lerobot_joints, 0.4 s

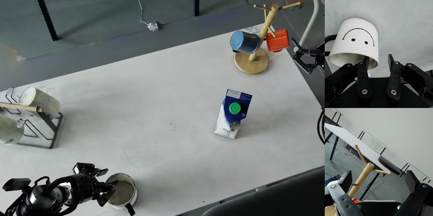R joints 16 -50 60 64 34 29 2, 522 -454 338, 98 19 5, 13 -81 57, 89. L joints -39 38 -17 -85 -49 18 15, 342 161 76, 27 -54 -80, 89 45 0, 44. Camera 92 70 963, 43 -12 -89, -27 -96 0
{"right_j1.pos": 15.7, "right_j2.pos": -49.9, "right_j3.pos": 60.3, "right_j4.pos": 63.6, "right_j5.pos": 34.2, "right_j6.pos": 28.8, "right_j7.pos": 2.2, "right_grip.pos": 100, "left_j1.pos": -39.4, "left_j2.pos": 38.0, "left_j3.pos": -16.8, "left_j4.pos": -85.1, "left_j5.pos": -48.8, "left_j6.pos": 18.5, "left_j7.pos": 15.1, "left_grip.pos": 50}

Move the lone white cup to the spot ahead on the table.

{"right_j1.pos": 15.7, "right_j2.pos": -49.9, "right_j3.pos": 60.3, "right_j4.pos": 63.6, "right_j5.pos": 34.2, "right_j6.pos": 28.8, "right_j7.pos": 2.2, "right_grip.pos": 100, "left_j1.pos": -39.3, "left_j2.pos": 37.6, "left_j3.pos": -16.8, "left_j4.pos": -84.9, "left_j5.pos": -48.9, "left_j6.pos": 18.7, "left_j7.pos": 15.0, "left_grip.pos": 0}
